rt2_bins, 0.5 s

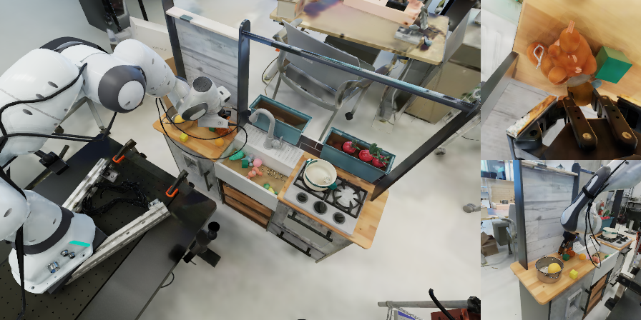R 736 12 25, 33 8 -94, -47 88 -9, 28. Camera 134 -515 926, 44 29 -85, 56 -83 0

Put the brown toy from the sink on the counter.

0 128 128 125 127 128 129 87
